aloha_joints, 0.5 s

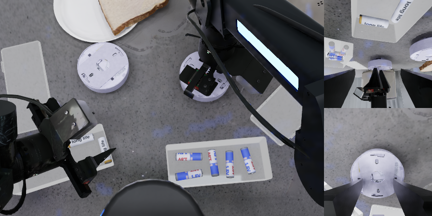R joints 20 140 111 -60 1 145, 437 -93 54, -2 -1 -100, 82 -57 -1, 54. L joints -8 99 29 22 37 36, 314 101 96, 41 -67 -62, 85 53 -1, 69. Camera 158 -4 719, 30 0 -95, -2 -100 0
[-0.148, 1.733, 0.499, 0.382, 0.644, 0.633, 0.82, 0.348, 2.449, 1.938, -1.045, 0.014, 2.534, 0.65]

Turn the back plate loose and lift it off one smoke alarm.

[-0.148, 1.733, 0.499, 0.382, 0.644, 0.633, 0.81, 0.549, 2.372, 1.835, -0.998, 0.026, 1.917, 0.52]
